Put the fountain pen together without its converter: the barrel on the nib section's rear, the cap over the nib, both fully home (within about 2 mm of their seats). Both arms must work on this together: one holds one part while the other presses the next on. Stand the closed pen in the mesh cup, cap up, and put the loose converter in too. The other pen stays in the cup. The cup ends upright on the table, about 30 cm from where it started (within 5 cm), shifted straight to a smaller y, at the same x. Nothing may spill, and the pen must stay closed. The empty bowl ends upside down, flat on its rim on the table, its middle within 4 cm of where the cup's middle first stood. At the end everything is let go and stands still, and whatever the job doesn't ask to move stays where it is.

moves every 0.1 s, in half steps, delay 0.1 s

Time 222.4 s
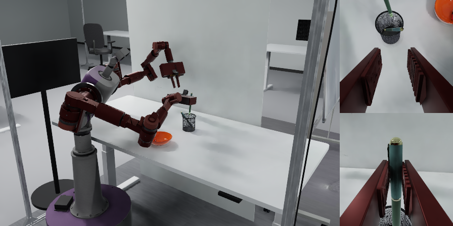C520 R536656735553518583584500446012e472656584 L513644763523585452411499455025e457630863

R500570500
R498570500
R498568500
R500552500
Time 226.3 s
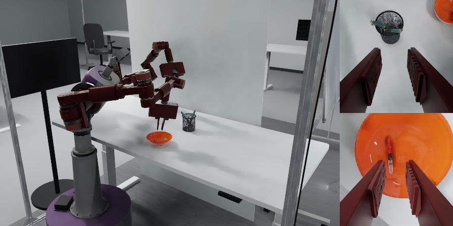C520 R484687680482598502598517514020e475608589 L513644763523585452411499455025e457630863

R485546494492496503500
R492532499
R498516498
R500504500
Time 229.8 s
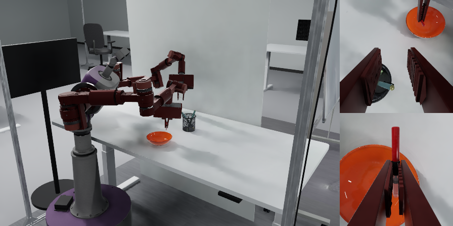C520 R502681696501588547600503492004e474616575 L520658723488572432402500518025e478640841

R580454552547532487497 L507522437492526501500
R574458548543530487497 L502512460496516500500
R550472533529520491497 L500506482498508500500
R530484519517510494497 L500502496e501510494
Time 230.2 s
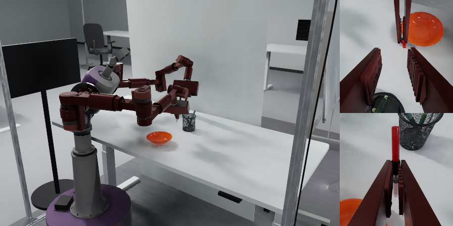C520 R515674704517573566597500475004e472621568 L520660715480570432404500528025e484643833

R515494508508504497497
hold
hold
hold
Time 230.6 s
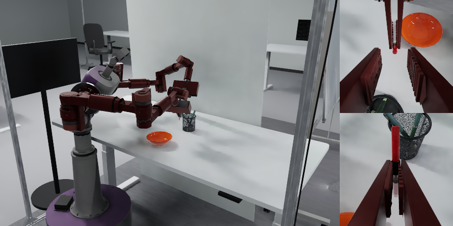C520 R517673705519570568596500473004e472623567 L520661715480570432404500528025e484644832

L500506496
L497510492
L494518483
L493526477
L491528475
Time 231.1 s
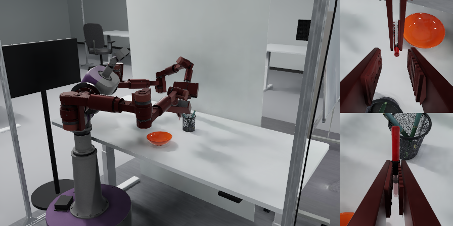C520 R517673705519570568596500473004e472623567 L519665712480570431404500528025e484645831

L491526477
L494518483
L497512490
L500506496
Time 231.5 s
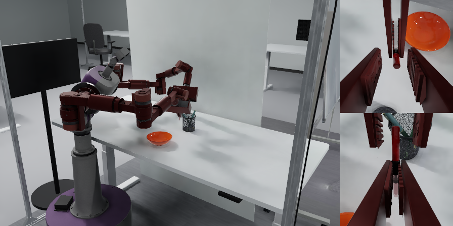C520 R517673705519570568596500473004e472623567 L518668709480570431404500528025e485647830

hold
L500500498500500500475
L500500500500500500475
hold
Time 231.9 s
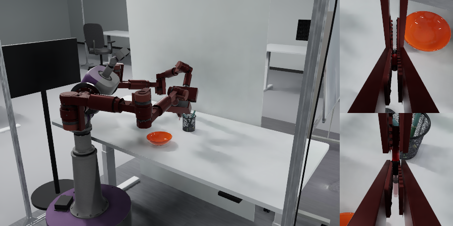C520 R517673705520571568596500472004e472623567 L518668708480570432404500528004e485647830

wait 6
R500500500500500500521
R500500500500500500521
R500500500500502502507
hold
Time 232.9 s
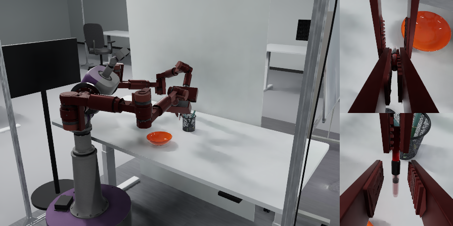C520 R517673705520571568596500473024e472623567 L518668708480570432404500528004e485647830

hold
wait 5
R497486488
R491476477
R485490451494506515500 L505486508
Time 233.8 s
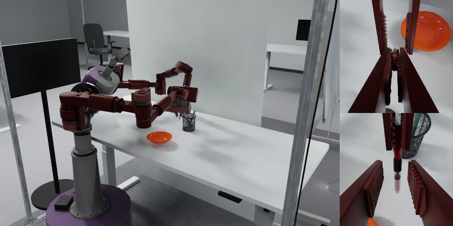C520 R516671703519571568596500472024e471622565 L518668708480570432404500528004e485646830

R476508428485512532500 L512472517
R473530418479516545500 L523456530504492502497
R471546417475520553500 L530446539510484503497
R469550415476520555500 L528468535523468506497
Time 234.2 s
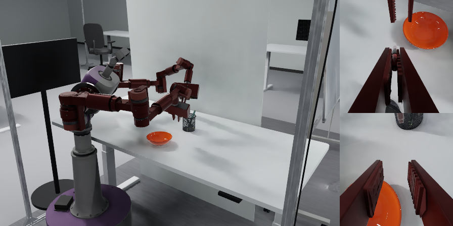C520 R509678683498585553585529457024e470620562 L523660715485574435402495517004e485639830

R467550417476520555500 L519494528533454509497
R469548421475520553500 L517500528537450508497
R470546423477518549500 L519500528537450510497
R478532446484512534500 L519500528535450510497
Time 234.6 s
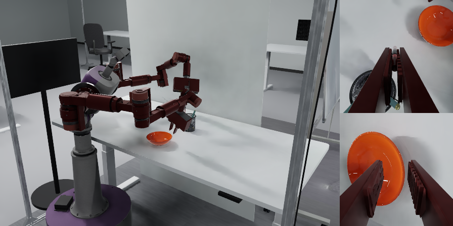C520 R503688666472587540563548439024e471621563 L527660721499589454404486476004e487627828

R486520467490506521500 L515502527537450510497
R495508487495504511500 L515502527537450510497
L515500525537450510497
L515500525535452510497
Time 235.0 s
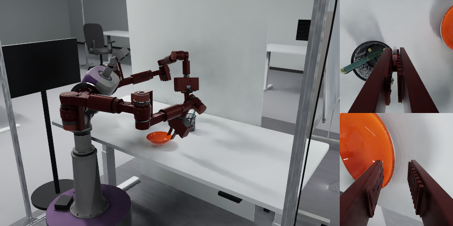C520 R501689663466586538558550436024e471623564 L529662726502598479420489441004e490616820

L513500523533454511497
L510500515525468507497
L507500509514482502497
L502500504506492501497
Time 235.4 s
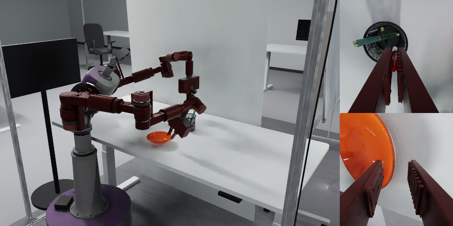C520 R501689664466586538558550436024e471623564 L532662731500600499438499421004e492609810

hold
hold
hold
L498510500
L498520500
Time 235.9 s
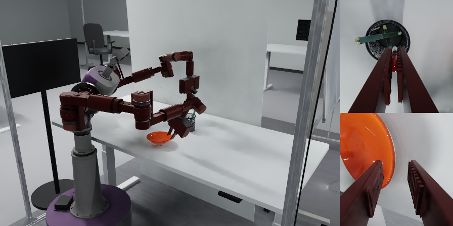C520 R501689664466586538558550436024e471623564 L532663730500600499438499421004e493610810

L498538500
L498554500
L498562502
L500562502
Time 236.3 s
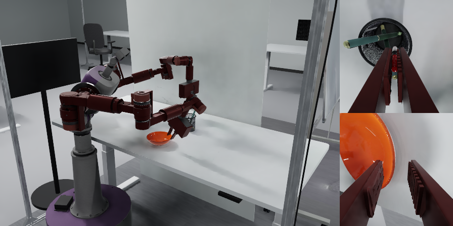C520 R501689664466586538558550436024e471623564 L531673730500600499438499421004e493614811

L500562500
L498562500
L498552502
L500542502
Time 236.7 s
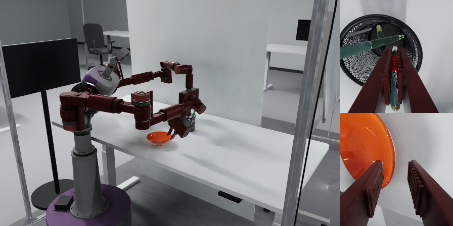C520 R501689664466586538558550436024e471623564 L532686731500600499438499421004e493620812

L500528500
L500516500
L500506500
hold
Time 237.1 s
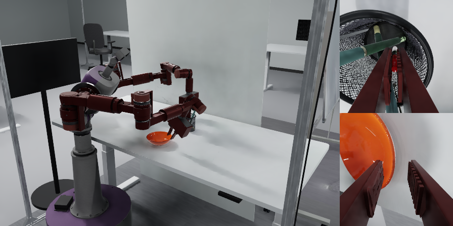C520 R501689664466586538558550436024e471623564 L532689731499600499438499421004e494622813

L500500500500500500514
L500502500500500500513
hold
hold
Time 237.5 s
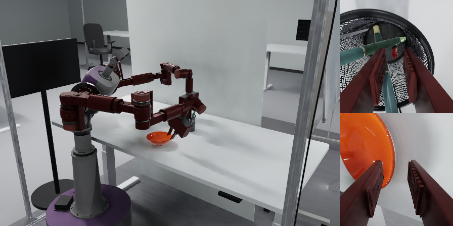C520 R501689664466586538558550436024e471623564 L532689731499600499438499421017e493622813

hold
hold
hold
hold
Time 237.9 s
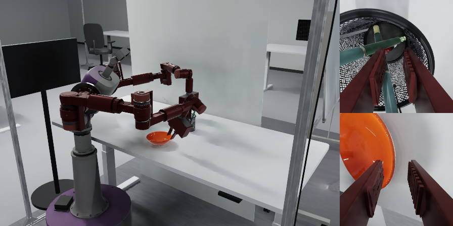C520 R501689664466586538558550436024e471623564 L532689731499600499438499421017e493622813

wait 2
L500486500
L500472500
L502456496499492494510
L503444494497486488510
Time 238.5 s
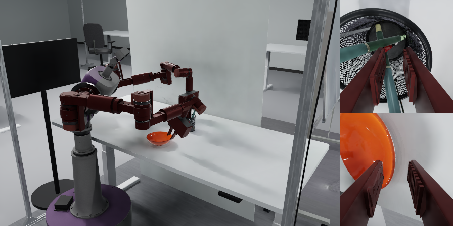C520 R501689664466586538558550436024e471623564 L532685731501600499441500419024e493620813

L504466485493466473500
L506494479491446457500
L504504477491446455500
L506504479491450457500
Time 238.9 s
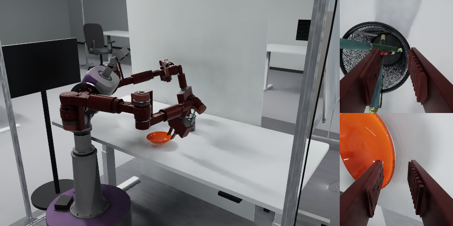C520 R501689664466586538558550436024e471623564 L533681726533595499480506402026e492617815

L504502485495466470500
L501502490498480482500
L502500496499490490500
hold
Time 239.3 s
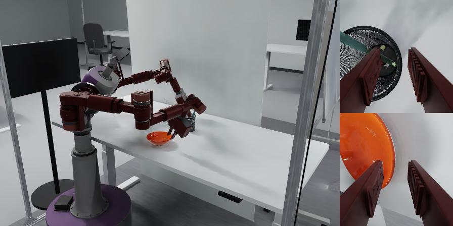C520 R501689664466586538558550436024e471623564 L534681724544590503495505400026e493616813

hold
hold
R496508504 L500508500
R493516507 L502514500
R485530514 L500526500
